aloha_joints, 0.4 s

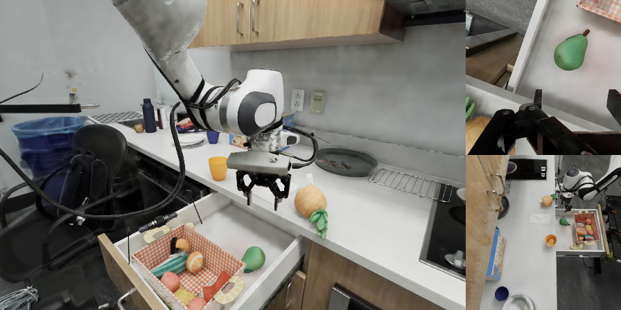R joints -16 21 15 -117 -11 139 -19, 602 -16 259, 3 -2 -100, -42 91 -3, 71. Camera 175 -341 616, 65 67 -37, 72 -70 0
[-0.277, 0.369, 0.264, -2.043, -0.183, 2.418, -0.325, 0.80]

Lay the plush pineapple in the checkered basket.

[-0.330, 0.453, 0.279, -1.667, -0.149, 2.098, -0.642, 0.93]
